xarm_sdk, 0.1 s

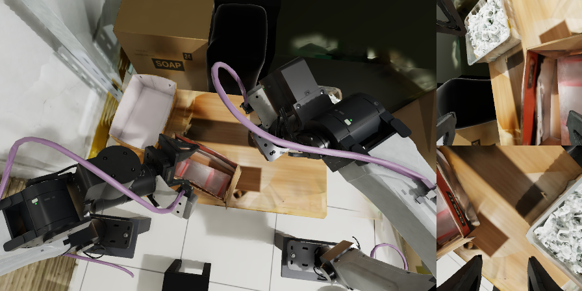R 266 -100 221, 25 20 -95, 67 -75 2, 35. L 176 57 225, 42 -67 -61, -71 18 -68, 89. Camera 102 -14 701, 26 3 -97, 11 -99 0
right.set_servo_cartesian([265.7, -99.8, 221.1, 178.9, -18.5, 42.1])
right.set_gripper_position(332)
left.set_servo_cartesian([175.5, 57.2, 225.2, -132.0, -23.4, -128.1])
left.set_gripper_position(841)

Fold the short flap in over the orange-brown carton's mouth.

right.set_servo_cartesian([269.2, -67.8, 216.1, 178.5, -19.0, 46.9])
right.set_gripper_position(334)
left.set_servo_cartesian([162.1, 76.5, 220.2, -127.8, -19.8, -136.6])
left.set_gripper_position(850)
